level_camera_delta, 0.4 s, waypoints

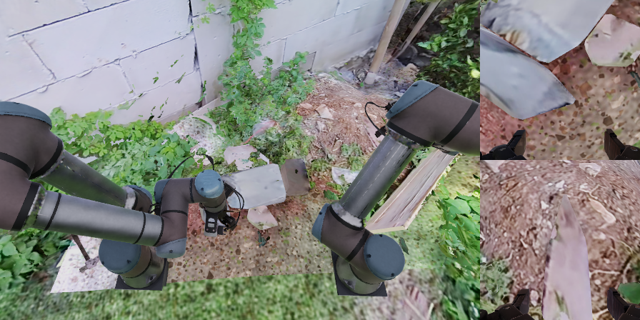R 677 1020 813, -5 96 27, 90 -8 44, 87. L -95 961 353, 1 100 1, 80 0 -61, 88. Camera 1123, -2 84 54, 100 2 0

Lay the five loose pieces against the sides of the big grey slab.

R498566519500500500501 L500500500500500500500
